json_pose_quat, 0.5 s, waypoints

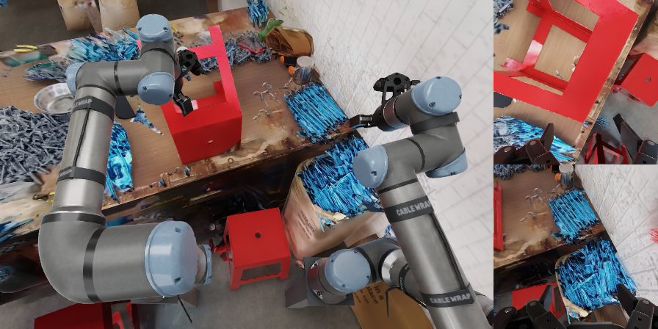R 379 -368 414, 47 -2 -88, 1 -100 3, 87. L 475 229 380, 16 5 -99, -69 -71 -15, 87. Camera -152 8 1061, 51 -1 -86, 1 -100 2
{"right": {"position": [0.379, -0.368, 0.414], "rotation": [0.011, 0.971, 0.008, 0.240], "gripper": 0.087}, "left": {"position": [0.475, 0.229, 0.380], "rotation": [0.054, -0.922, 0.377, -0.066], "gripper": 0.087}}

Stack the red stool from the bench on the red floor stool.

{"left": {"position": [0.527, 0.145, 0.337], "rotation": [0.094, -0.822, 0.560, 0.052]}}
